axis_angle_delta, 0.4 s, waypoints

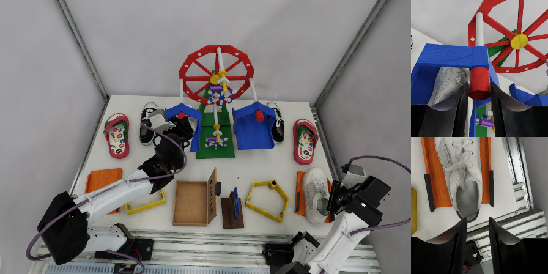R 145 -433 155, 53 -28 -80, -29 -95 14, 27. L 375 117 300, 100 10 1, 7 -82 56, 26. Camera -127 33 931, 57 0 -82, 3 -100 3

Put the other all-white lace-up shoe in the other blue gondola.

right position: 0.2 -0.2 -1.2; rotation: -0.54 0.42 0.73 0.5; gripper: 2.8
left position: 0.0 0.0 0.0; rotation: -0.06 0.22 0.97 0.2; gripper: 0.0
